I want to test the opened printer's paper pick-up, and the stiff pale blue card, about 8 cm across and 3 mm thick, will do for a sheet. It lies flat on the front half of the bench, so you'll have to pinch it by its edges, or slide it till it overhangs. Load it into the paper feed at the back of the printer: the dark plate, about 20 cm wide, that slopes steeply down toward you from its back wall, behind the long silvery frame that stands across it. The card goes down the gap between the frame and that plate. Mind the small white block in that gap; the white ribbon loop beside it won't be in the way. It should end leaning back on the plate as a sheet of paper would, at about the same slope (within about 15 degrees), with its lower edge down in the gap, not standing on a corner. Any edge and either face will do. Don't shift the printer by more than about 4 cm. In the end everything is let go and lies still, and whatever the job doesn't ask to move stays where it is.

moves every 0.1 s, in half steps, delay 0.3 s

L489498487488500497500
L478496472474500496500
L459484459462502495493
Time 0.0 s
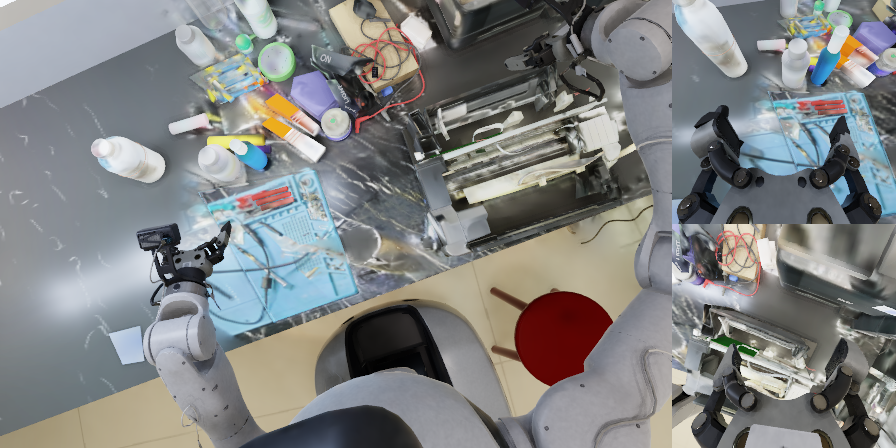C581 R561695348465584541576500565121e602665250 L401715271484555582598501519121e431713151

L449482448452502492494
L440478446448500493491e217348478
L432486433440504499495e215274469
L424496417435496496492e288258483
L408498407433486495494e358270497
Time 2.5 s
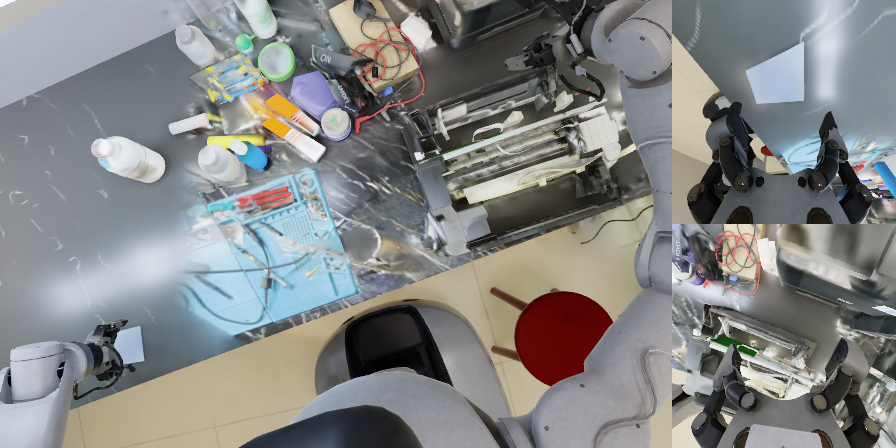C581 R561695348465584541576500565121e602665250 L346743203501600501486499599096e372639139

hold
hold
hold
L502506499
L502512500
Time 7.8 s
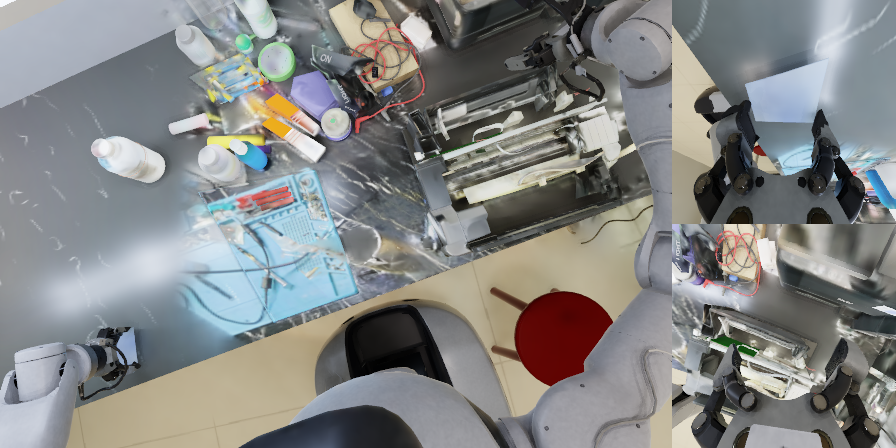C581 R561695348465584541576500565121e602665250 L346746201501600500480500598077e372640139

hold
hold
hold
hold
hold
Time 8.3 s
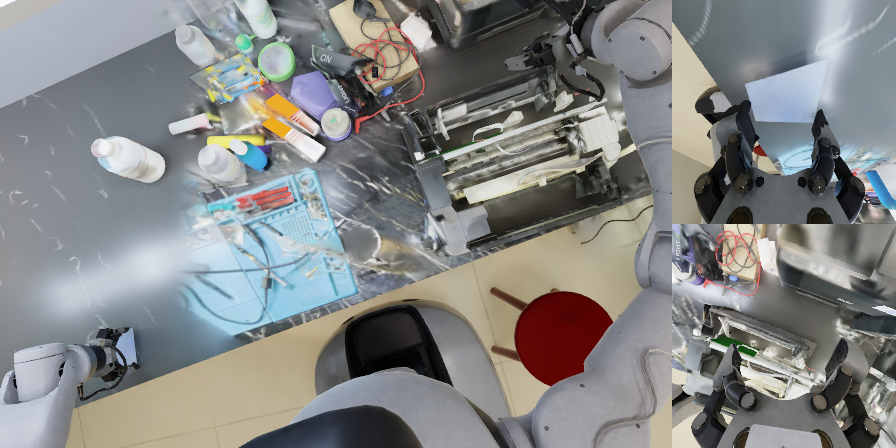C581 R561695348465584541576500565121e602665250 L346745201501600499480501598077e372640140

hold
hold
hold
hold
hold
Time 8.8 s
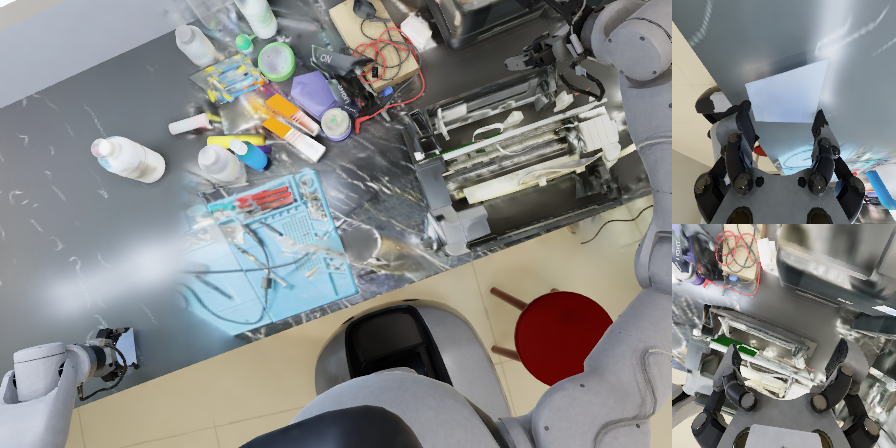C581 R561695348465584541576500565121e602665250 L346745201501600499479501598077e372640140

hold
hold
hold
hold
R486498490498500500495 L515484512506506501500
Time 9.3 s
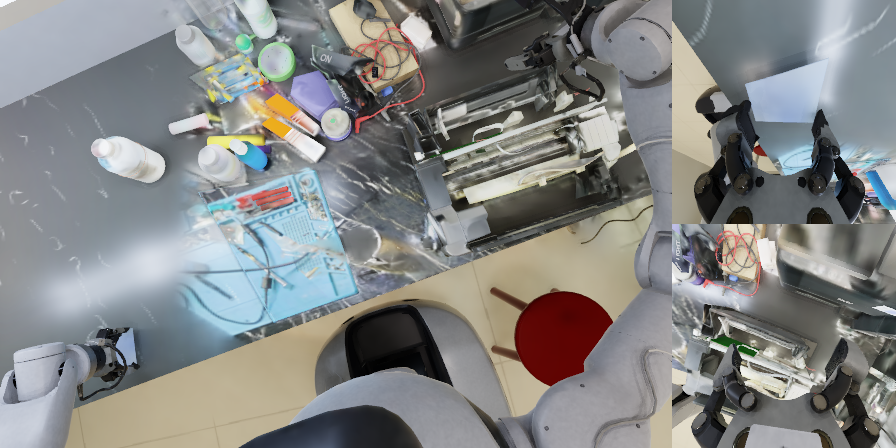C581 R561695348465584541576500565121e602665250 L346745201501600499479501598077e372640140

R472494481498498500495 L531466522509510504500
R453490467496494499489 L555444535512520509500
R444490459494494499492e509482498 L571432545516526510500
R437488455494494499487e508476500 L583436554521532514500e523406508
R443486457495496497491 L587448557527536515500e523424506
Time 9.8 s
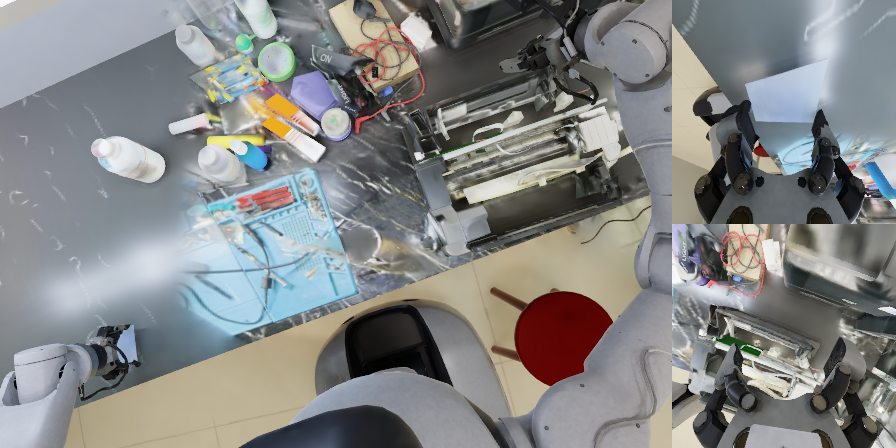C581 R557694346465585540576500565116e602665250 L350741205498600504484496599077e373632140

R441484456495496497487 L592462552525540517500
R435484455494494499491 L592470554527540517500
R433486454494492499487e495478511 L593476557529540516500
R433486454494494499491e495470511 L592480554529540516500
R440484458495494497487 L590482554529540516500
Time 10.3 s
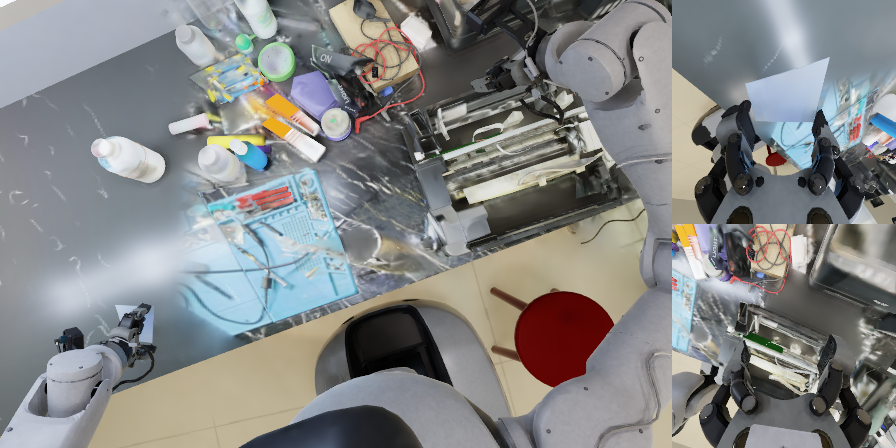C581 R542691335465588534574503567097e602662251 L369727219488595528516474595077e377616141

R439482458494494499491 L592486554527540515500
R435484455494494499486 L592488554527540515500
R433486454494494499491e483474516 L593488557530540514500
R433484454494494499487e483468518 L593488555530540514500
R439484458497494497491 L592488552530540514500
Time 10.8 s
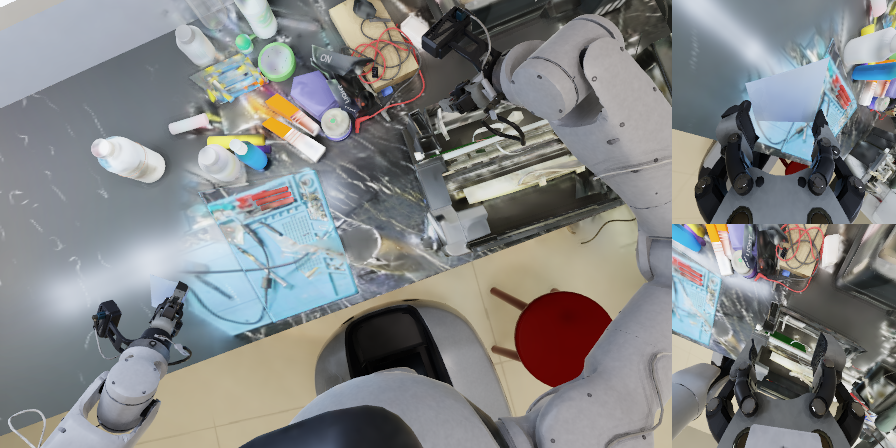C581 R528688325465590527571506570080e600659254 L387722232487584553549459577077e377617141

R437484455496494499485 L592486554530538514500
R433488454494494499490 L590488552528538513500
R433490454494494499485 L590486554528538511500
R435490455495492497489 L583486554530536514500
R436492453494492499487e468470519 L583484556530536514500
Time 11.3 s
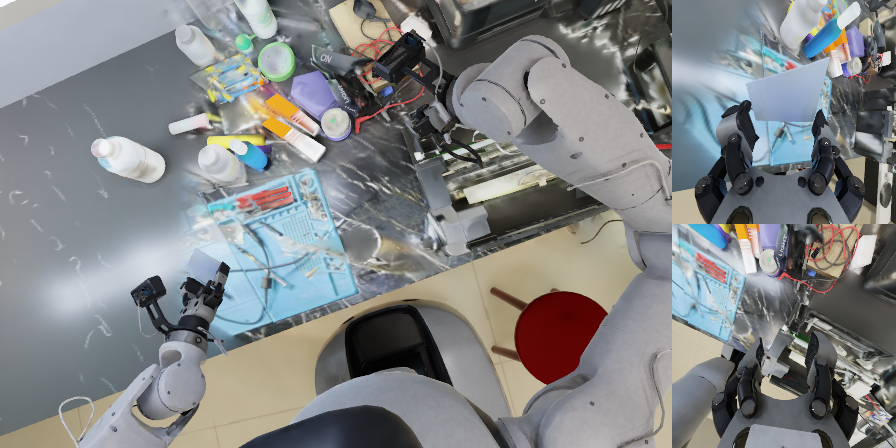C581 R511685313465591521569510572058e594654259 L411718248501563577581454537076e373640140

R436494453496494499493 L585484556530538514500
R437496455497496497494 L583484556530538514500
R434500452496494499500 L583486556529538516500
R434504452496494499495e461468515 L583486556529538516500
R436508453496494499500e462462513 L585484556529538516500
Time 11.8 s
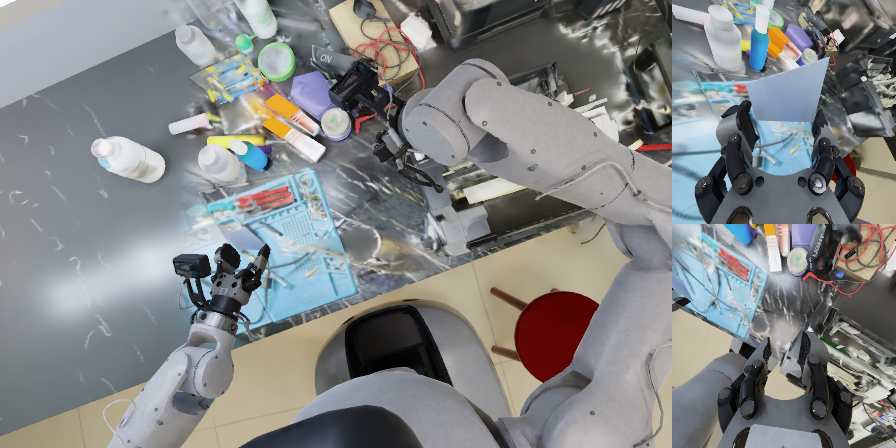C581 R496683301465593514566513574040e586648263 L432714262522543588593463495076e377667141

R440510458499496498494 L583484556529538518500
R437514457497496497500 L583484556529538518500
R442514459497496497495 L572486549525534515500e532548562
R450514463496496499500e463474507 L563486545524530512500e531540557
R463510474e477468502 L543490534516520508500
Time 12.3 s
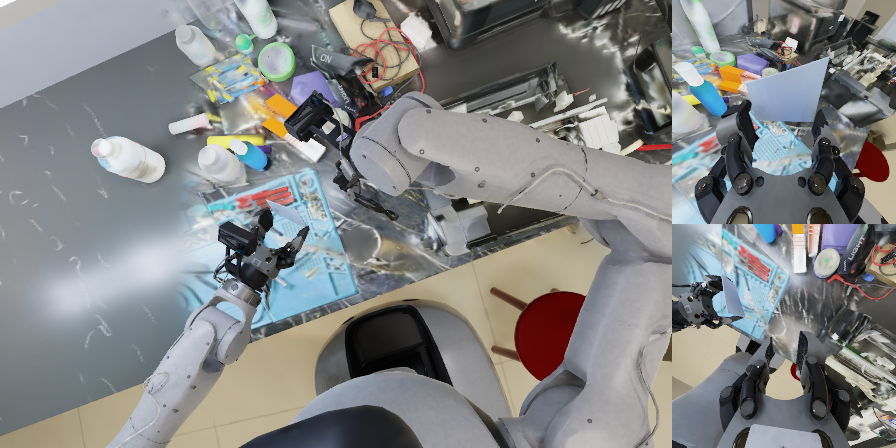C581 R480685291466593510564516575033e576643267 L453710275547526584588484455076e382682154

R479506486 L531492524511514505500
R489500495 L518496511506506501500
R495500497 L507498504
hold
hold
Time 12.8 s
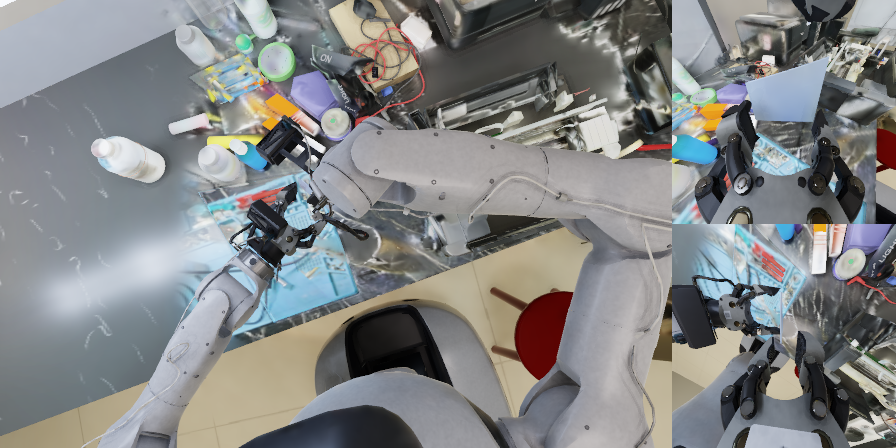C581 R471687284466594507563517576029e569640269 L465708283562518577578500437076e387689166

hold
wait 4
R496514501
R491528502
R489538501498498500493
R487538501498498500493e489496501
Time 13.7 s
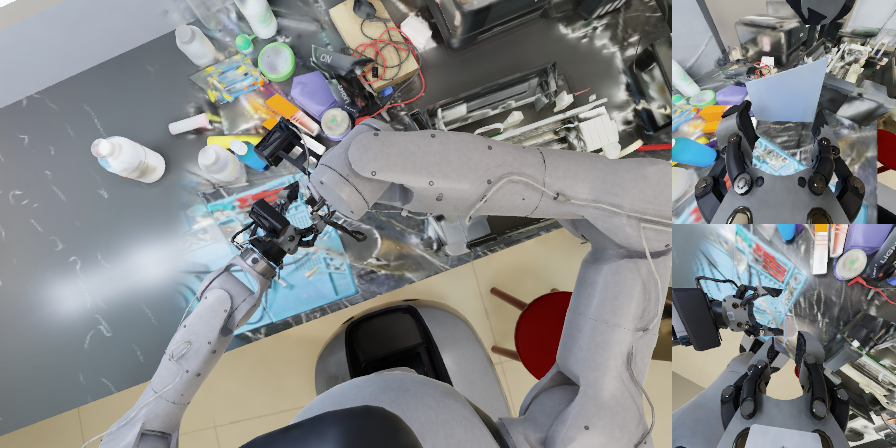C581 R470687283466594507562517576029e568639269 L466708284562517577578500437076e388689166

R487536501500498498493e489492501
R489534503
R489526501
R494524499
R496512499498500500480
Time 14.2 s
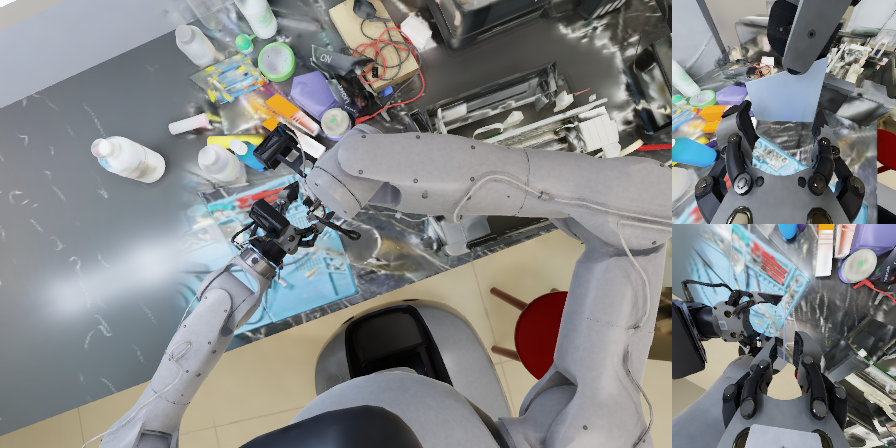C581 R467695284466594507562517577021e566640269 L466708284562517577578500437076e388689166

R498506500498500500480
R500502500500500500490
hold
hold
hold
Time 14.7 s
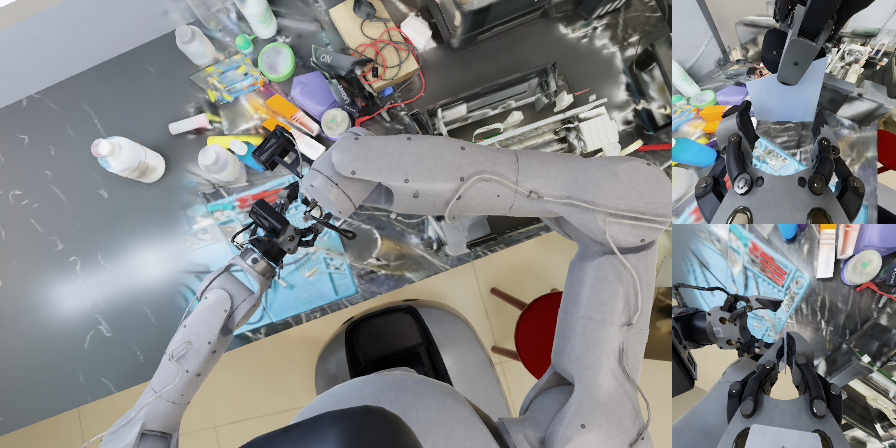C581 R466699284467594507562517577002e564642269 L466708284562517577578500437076e388689166

hold
hold
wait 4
L499498496500502500524
L497498495500502500524
R523496508504492499499 L480500481500500502519
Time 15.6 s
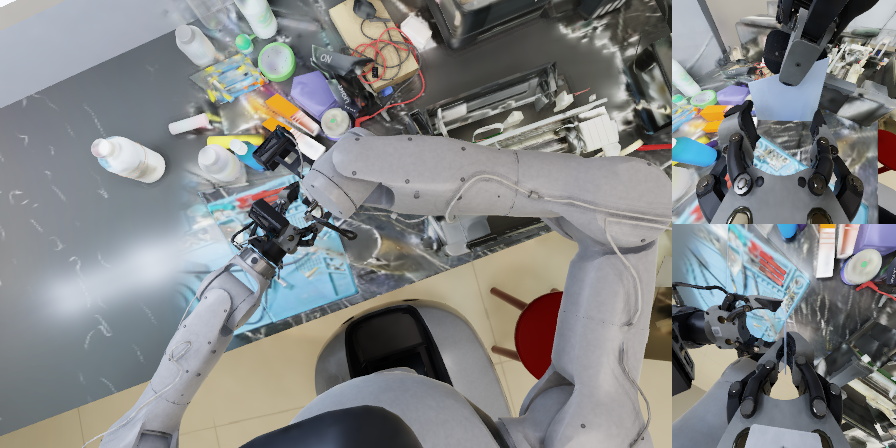C581 R466699284467594507562516577002e565642269 L465708284562517577578500437072e387689166

R545492518509486498499 L465504466500498502505
R581488537514480495499 L459506459500498502505
R602484544517476492499 L461508457
R611482551518476492499e588472471 L461506457498500500506
R609482548518474492499e585474464 L461508457
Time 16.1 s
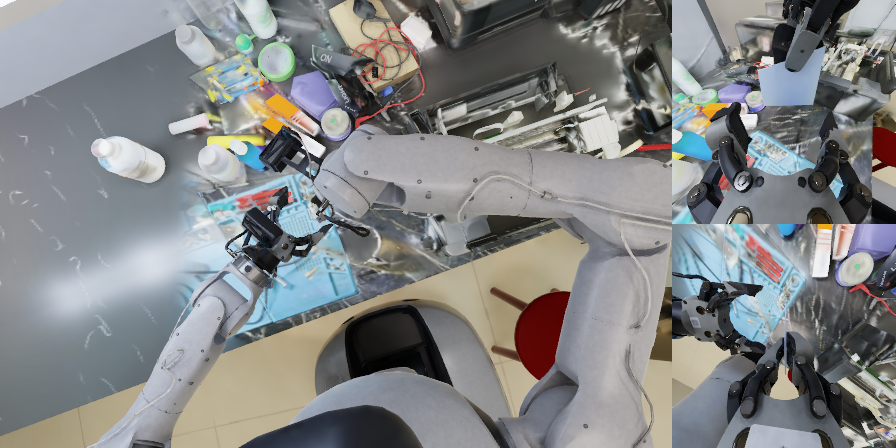C581 R471698286467594508555512582002e570641268 L462707279563517576577500437098e385686162

R613484551520474493499 L467506467
R613486549518476492499 L475506475
R614494547518476494499 L485504486
R612498547518474494499 L491504496
R612508547518476494499 L496502499
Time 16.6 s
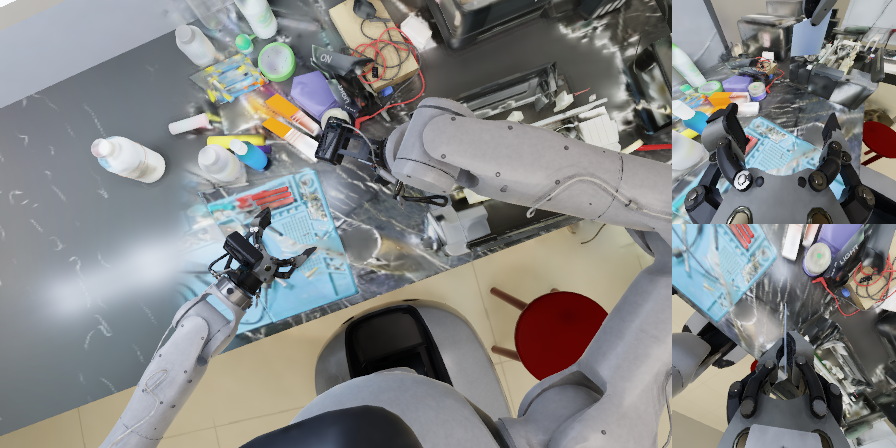C581 R497695297470594515532495595002e589637261 L455708269563517576577499436103e380679153

R610512546518476494499 L496502501
R609524544516476494499 L496502501
R607534543516478494499 L496502501
R598536537514482495499 L496502501
R587534530512484495499
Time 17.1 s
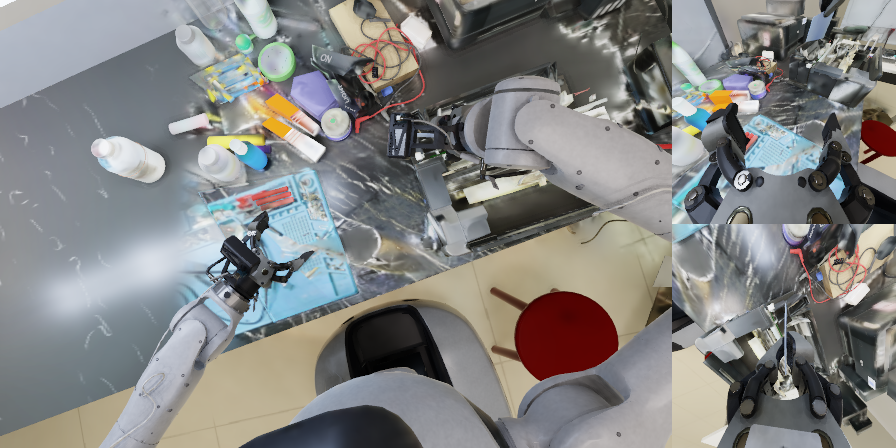C581 R523696309471593524506477597002e606641249 L454708268563517576577499436103e379677151

R563524522507488496499
R544518515505494497499
R522508510
R512504503
R504500501
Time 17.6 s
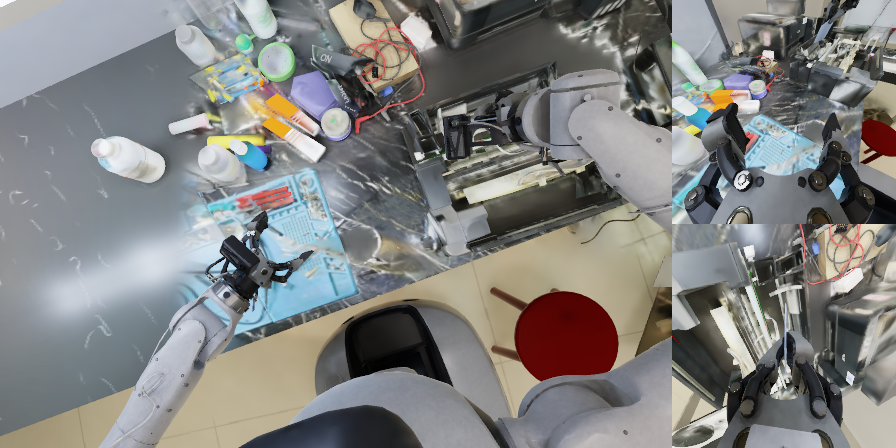C581 R542703316470591529488466593002e614645240 L453708268563517576577499436103e379677151

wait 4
R501508502494498499499
R503518505490496499499
R500530506486494499499
R500538506483492496499
R498542508479492495499
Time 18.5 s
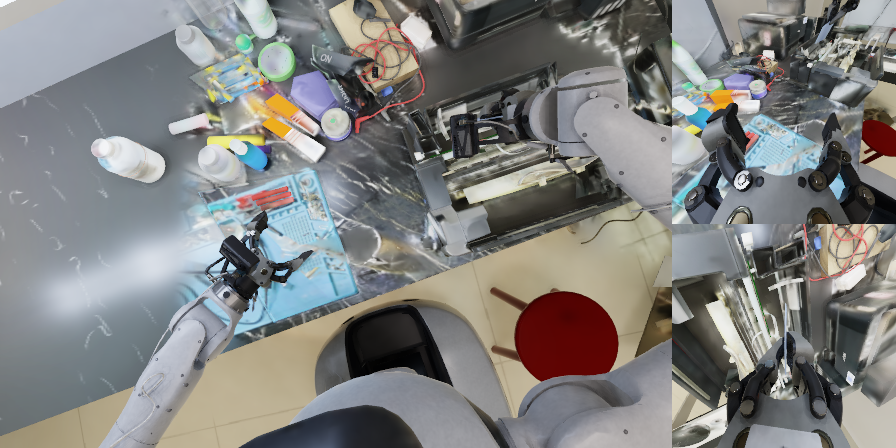C581 R545704317470591527487468594002e614645240 L453708268563518576577499436104e379677151

R496542507478492497499
R496542507480494497499
R507534512485494492499
R509530515488494491499
R509532513488494491499
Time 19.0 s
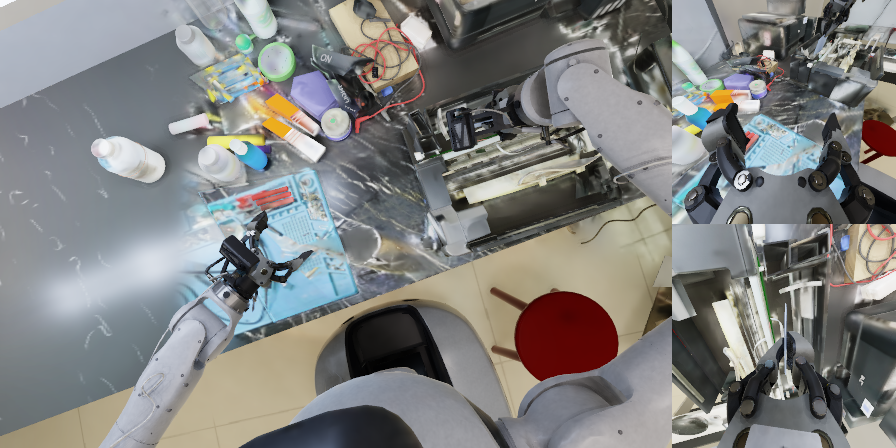C581 R544715318470595509480485597002e607642249 L453708268563518576577500436104e379677151

R508536510490494491499
R508538508490494491499
R503540505491496494499e430488532
R507542504491496494499
R503538503493496496499
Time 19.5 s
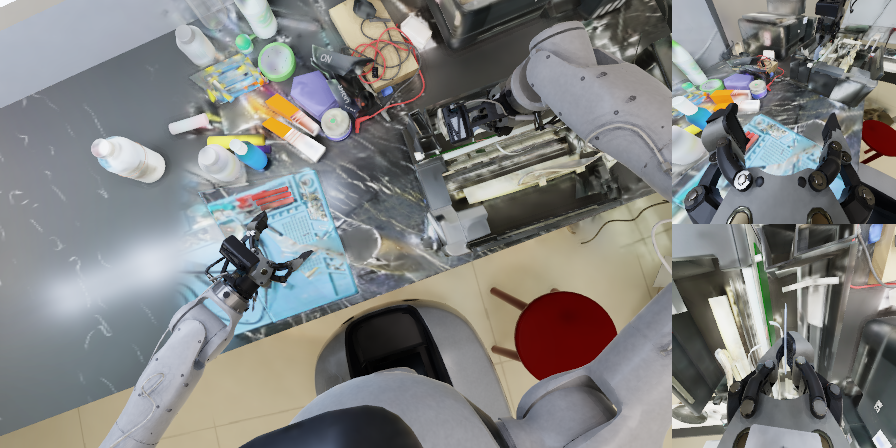C581 R544723320473596496475497597002e590627258 L453708268563518576577499436104e379677151

R504534501495496495499
R502524500497498497499
R500518500496498499499e466502512
R502510500e473498508
R503504503
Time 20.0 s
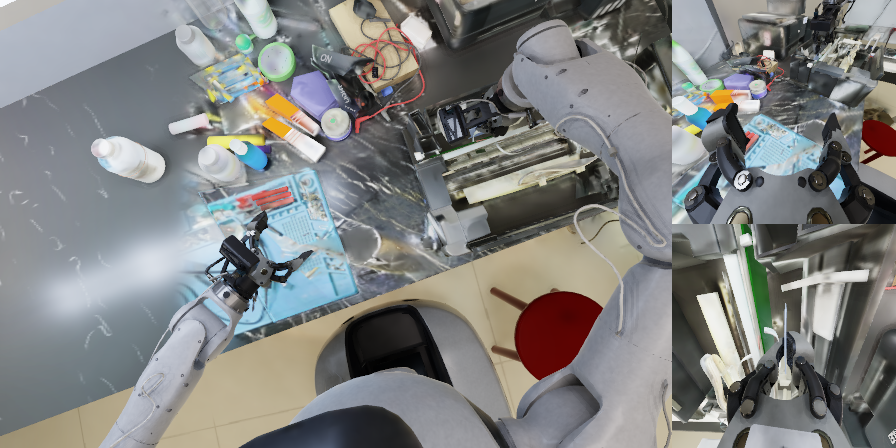C581 R544732320476596489472504596002e579627264 L453708268563518576577499436104e379677151

hold
hold
hold
hold
R500504500
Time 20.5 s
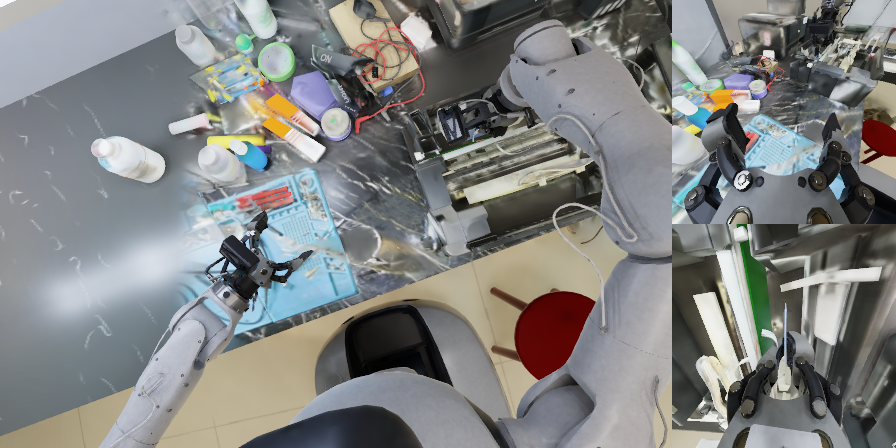C581 R544734320476596488471505596002e575628265 L453708268563518576577499436104e379677151

R500508500499500498499
R500510500
R500508500e472494505
R500508500e468492504
R502508500499500496499
R502508500
R500500500500500500499
hold
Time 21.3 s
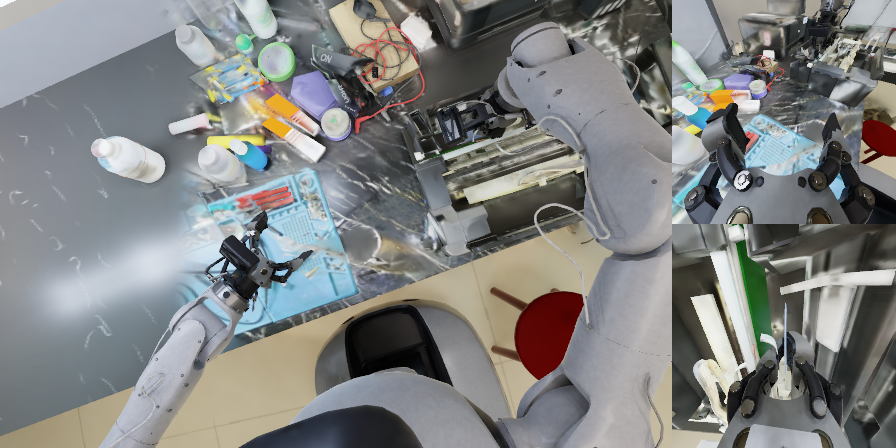C581 R544736320476596487472506596002e571627266 L453708268563518576577499437104e379677151

hold
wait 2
R500500502500500500514
R500500502500500500508
R499498506500500500510
R496496509e472498505
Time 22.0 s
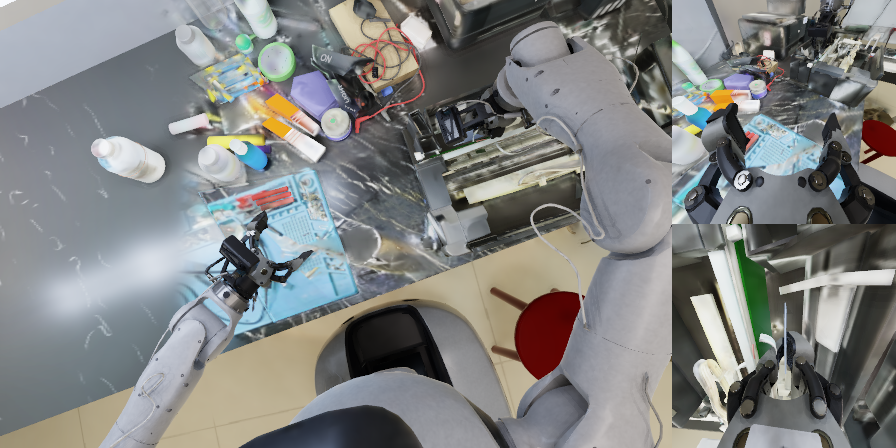C581 R544736320477596486472507596003e569627266 L453708268563518576577499437104e379677151

R495492513500500500505e466496506
R500490515
R499482512
R499476510
R499462506504500499500
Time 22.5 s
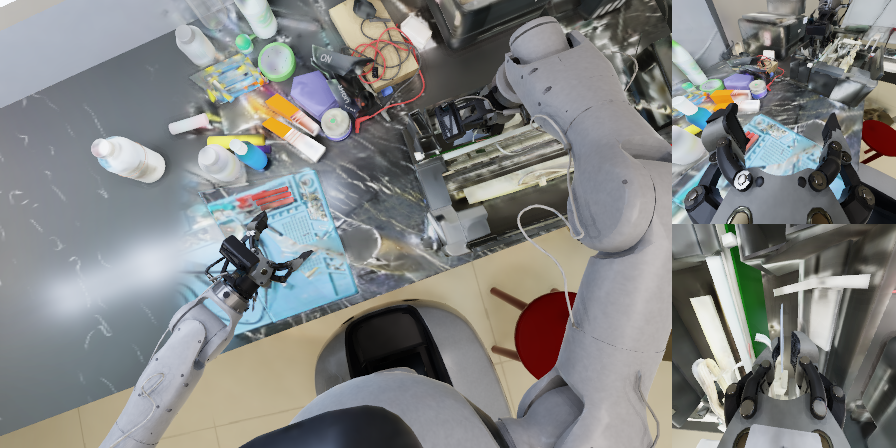C581 R543735322476596486472507596014e566627267 L453708268563518576577499437104e379677151

R501452504508502500500
R501438496516504504519
R504430491523504506519e512406453
R509422482527506507533e518398438
R510420478528506505523
